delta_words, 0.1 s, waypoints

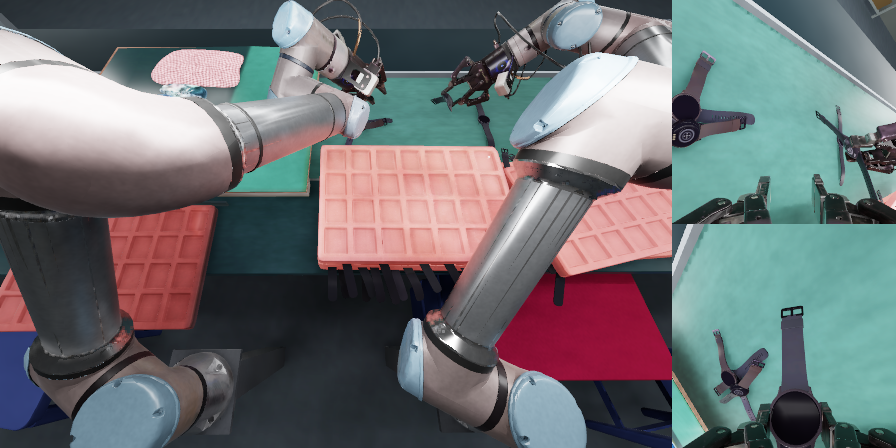R 354 532 664, -67 74 -3, 64 56 -52, 42. L 117 476 609, 67 69 27, 71 -70 3, 36. Camera 649, 0 91 40, 100 0 0

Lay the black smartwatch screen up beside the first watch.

R right 8 down 6 away 3 tipaway 3 ccw 2 tipright 3 close 40 L left 6 down 8 away 2 tipaway 3 cw 3 tipleft 4 open 1
